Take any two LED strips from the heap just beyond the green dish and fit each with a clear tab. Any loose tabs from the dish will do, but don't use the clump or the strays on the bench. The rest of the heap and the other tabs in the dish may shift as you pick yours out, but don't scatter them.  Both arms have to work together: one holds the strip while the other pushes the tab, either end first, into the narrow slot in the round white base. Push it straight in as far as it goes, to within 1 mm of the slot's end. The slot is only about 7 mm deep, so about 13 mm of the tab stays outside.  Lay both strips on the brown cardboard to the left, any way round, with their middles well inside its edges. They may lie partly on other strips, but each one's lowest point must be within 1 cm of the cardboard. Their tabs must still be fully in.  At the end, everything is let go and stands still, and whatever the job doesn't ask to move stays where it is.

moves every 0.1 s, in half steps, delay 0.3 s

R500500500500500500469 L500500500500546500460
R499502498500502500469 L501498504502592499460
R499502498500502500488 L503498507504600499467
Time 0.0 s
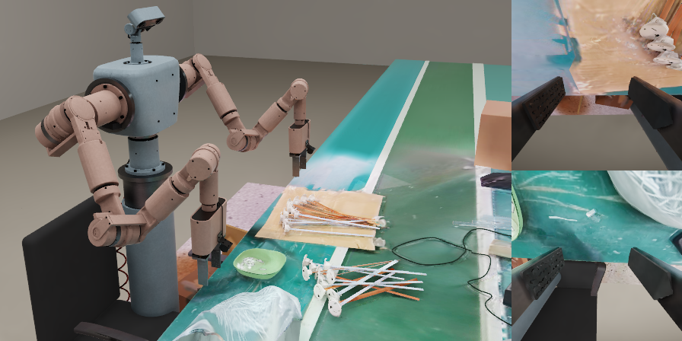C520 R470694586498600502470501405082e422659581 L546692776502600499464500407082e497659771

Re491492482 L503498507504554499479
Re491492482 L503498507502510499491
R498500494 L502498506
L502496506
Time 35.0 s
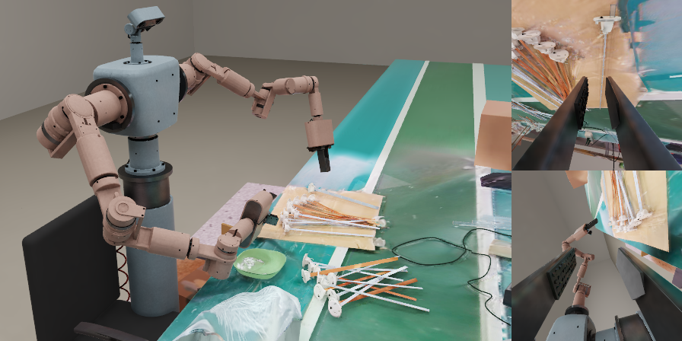C520 R512674660535507593468595505051e417653573 L569688766514594469557518580021e518628847

R495500510497496499500e506496500
R484504542487484499500e526478501
R468512574470472499500e552454502
R453524586453462494500e571430501
R446542572438458489500e583406505
R450558538426458485500e585386511
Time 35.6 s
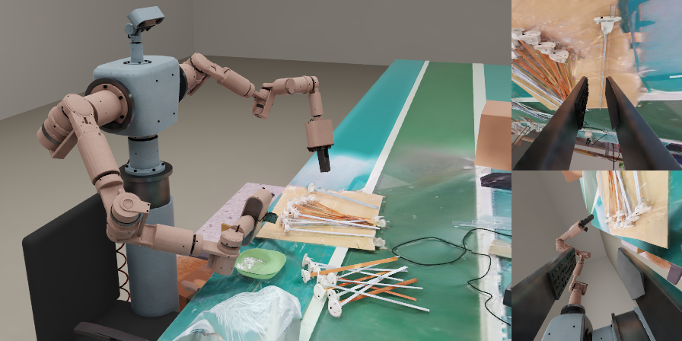C520 R510676666528514595467594496051e420650573 L569688766514594469557518580021e518628847

R467566491420462481500e580372515
R492562443418468475500e569366519
R515548409419474473500e553366521
R533526396430482473500e538382522
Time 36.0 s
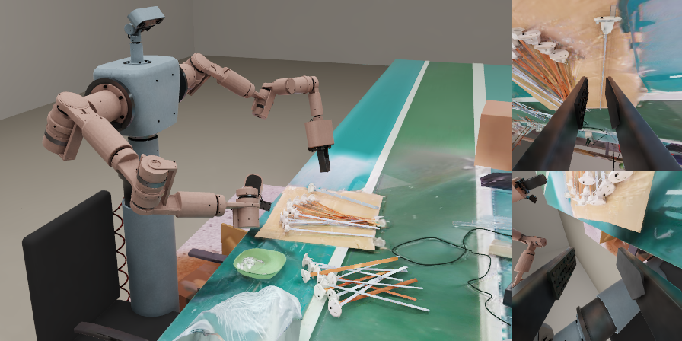C520 R498689676502562578484578439051e437628575 L569688766514594469557518580021e518628847

R539508404447488477500e522406519
R528498438469494486500e511442513
R512496476487498494500e504476505
R504498494
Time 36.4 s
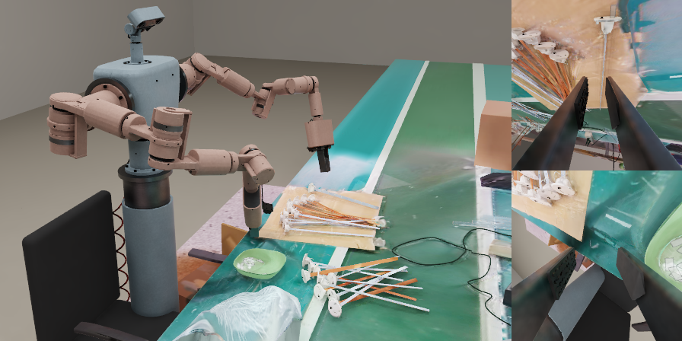C520 R502697657507592539505539408051e446606578 L569688766514594469557518580021e518628847

hold
hold
hold
R509506479490498495500e501488504
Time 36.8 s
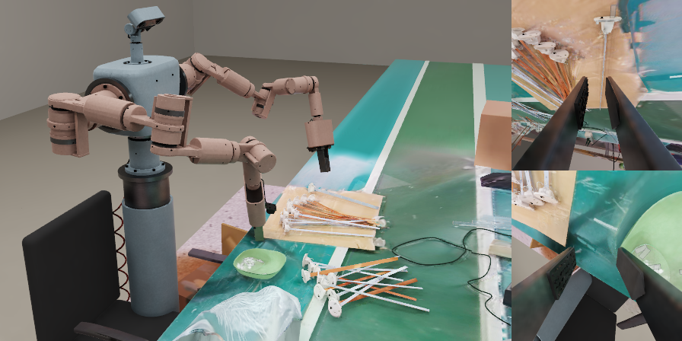C520 R504696653509594533507533406051e447600580 L569688766514594469557518580021e518628847

R536518425466496483500e508460516
R572512362441492469500e513428529
R599482326430486460500e513410540
R601452332435486463500e508414540
R574448389456490474500e505442530
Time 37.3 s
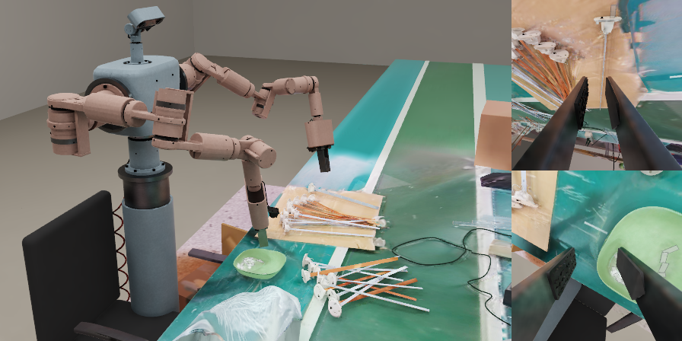C520 R511699637520597511511509401051e448593583 L569688766514594469557518580021e518628847

R533472456481496488500e501474515
R508492493
hold
hold
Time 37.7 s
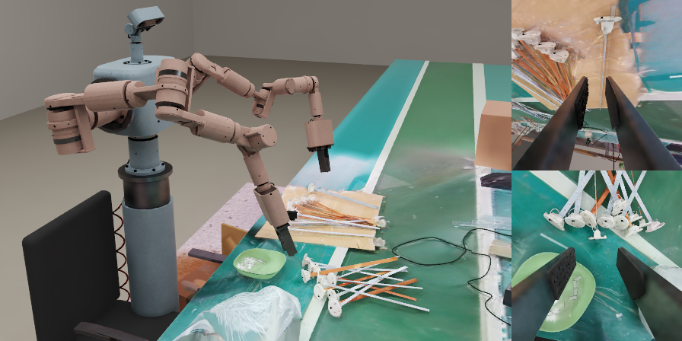C520 R526691613539590481516474405051e450581588 L569688766514594469557518580021e518628847

hold
R515522499501498502500e508522504
R543574495503494501500e519570512
R556614490503494501500e524606519
R536604489e518594519
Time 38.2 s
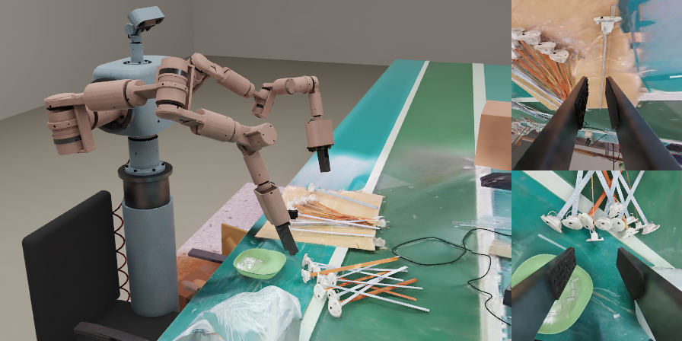C520 R528692613539590481518473405051e451584589 L569688766514594469557518580021e518628847

R509552496e508542510
R501514502
hold
hold
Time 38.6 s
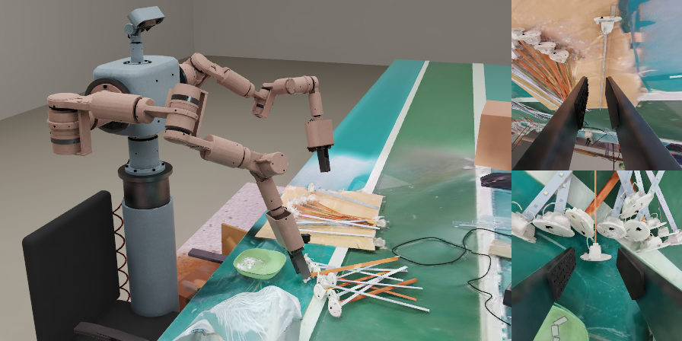C520 R535710611538591484520474405051e454597592 L569688766514594469557518580021e518628847

hold
R499502496e499500498
R500506489e499502496
R501506487e499504496
R500502494e499502498
hold
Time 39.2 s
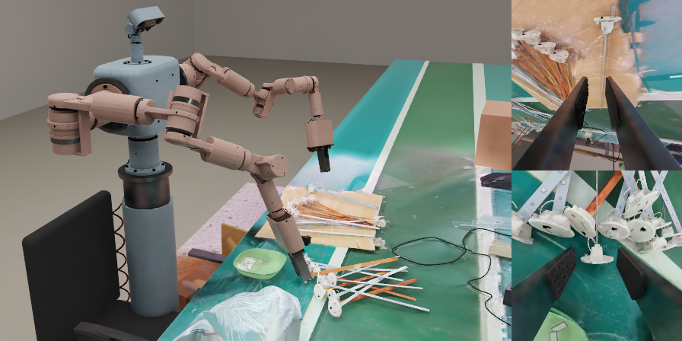C520 R536710611539591484521474406051e454598592 L569688766514594469557518580021e518628847

hold
hold
hold
R500500500498500501460
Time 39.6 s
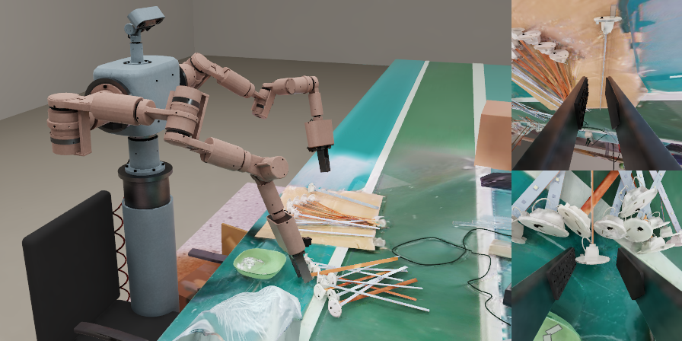C520 R536710610539591483521474406051e454598591 L569688766514594469557518580021e518628847

R500500500498500501460
R500500500500500500463
R500500500500500500463
R500500500500500500463
hold
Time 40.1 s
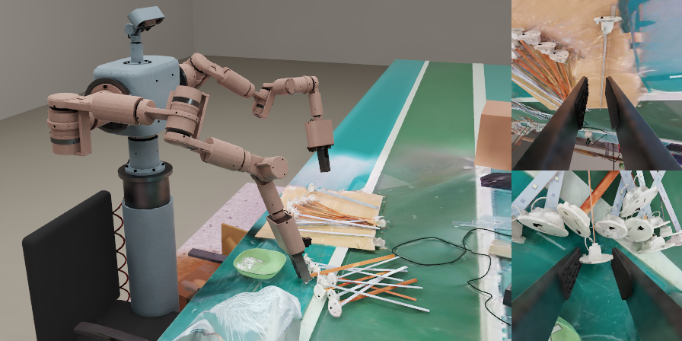C520 R536710610539591483520474406037e454597591 L569688766514594469557518580021e518628847

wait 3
R497450499e495464491
R486360497501502502490e478402476
R484338497e471390475
R494410496e482440487
R499476498
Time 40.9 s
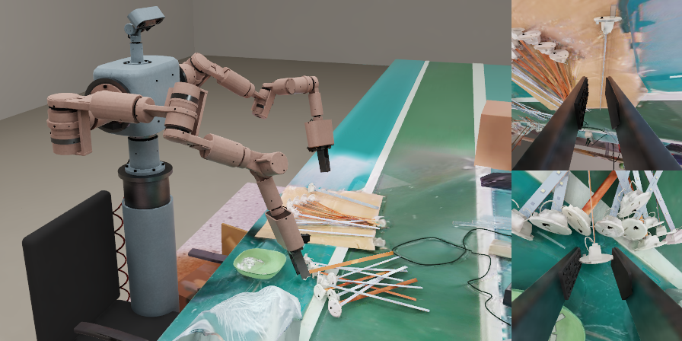C520 R534699610537591483520474406037e452592590 L569688766514594469557518580021e518628847

hold
hold
hold
R486518531511500507490e500514494
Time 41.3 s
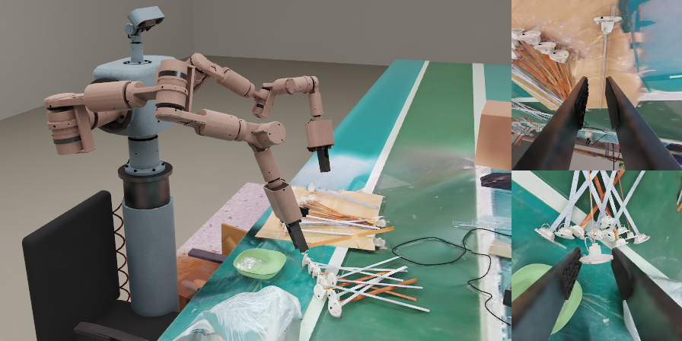C520 R533687610538591483520474405037e449583587 L569688766514594469557518580021e518628847

R447550610541500517490e495546476
R410562686571504525490e488578457
R399534713583508528490e479594450
R416496685576510525490e477588457
R449482615551508515490e481560471
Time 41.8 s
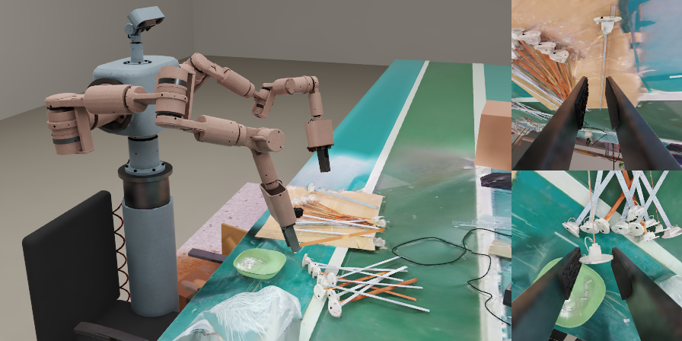C520 R523695631528596509521504402037e448590584 L569688766514594469557518580021e518628847

R480490544521504505490e491526486
R496498508
hold
hold
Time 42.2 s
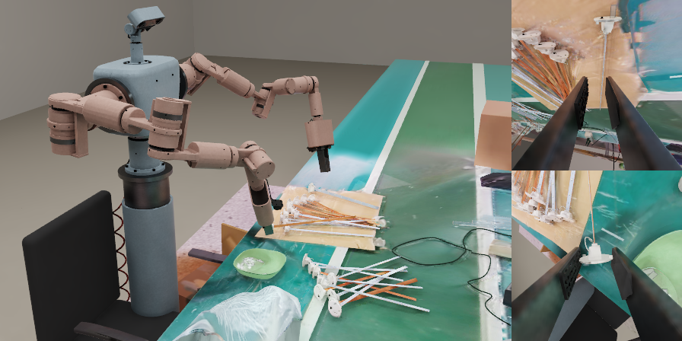C520 R511694657518588543514541410037e445602577 L569688766514594469557518580021e518628847

hold
R495500510505500502490e499510498
R486496542522504507490e493534492
R476490577540508511490e482568486
R475476597559514514490e467598480
R483458592570524516490e451616478
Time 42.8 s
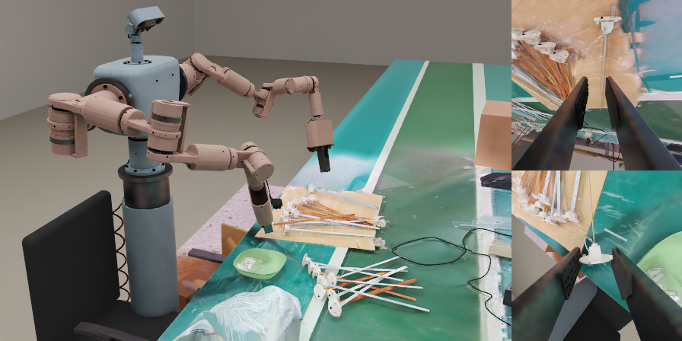C520 R510693662517585550512548413037e443608576 L569688766514594469557518580021e518628847

R501444566574534519490e434624478
R522442524573538518490e422624480
R537450480568544515490e411616484
R544468441560548518490e403602487
